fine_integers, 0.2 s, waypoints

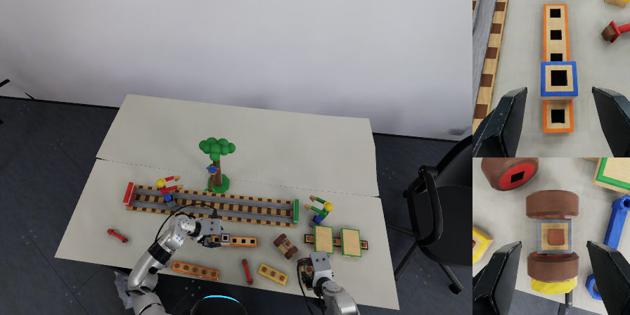R 215 -266 65, 46 13 -88, 24 -97 -1, 52. L 304 43 60, 2 -71 -71, -100 -4 0, 53. Camera 49 -21 1073, 49 3 -87, 9 -100 1
21526,-26570,6459,-29537,-3621,-7457,5184,30391,4295,6015,17988,-17306,7393,5256

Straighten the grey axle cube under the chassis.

21682,-26787,6768,-29587,-3671,-7551,5264,30380,4321,6008,17967,-17323,7386,5120
